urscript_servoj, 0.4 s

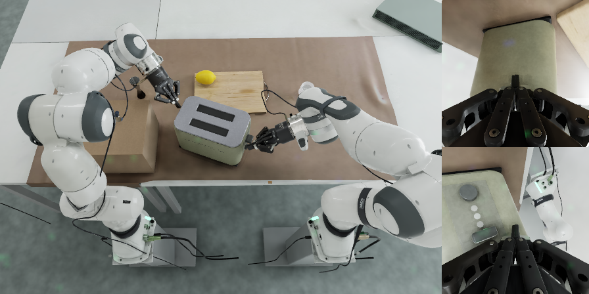R joints 7 -28 18 -166 86 112 70, 236 -77 142, -18 87 -46, -93 0 37, 0. L joints -6 8 -4 -116 -34 92 -48, 422 208 150, -52 -50 -69, 75 -65 -9, 1. Camera -239 15 1131, 43 2 -90, 0 -100 -2
servoj([0.1190, -0.4910, 0.3225, -2.8926, 1.4955, 1.9473, 1.2203]) # right
rq_move(255) # right
servoj([-0.1134, 0.1376, -0.0745, -2.0277, -0.5857, 1.5989, -0.8428]) # left
rq_move(253) # left

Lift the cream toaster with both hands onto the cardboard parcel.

servoj([0.1160, -0.4554, 0.3239, -2.8703, 1.4972, 1.9479, 1.1808]) # right
servoj([-0.1129, 0.1616, -0.0756, -2.0153, -0.5881, 1.6042, -0.8069]) # left
rq_move(255) # left
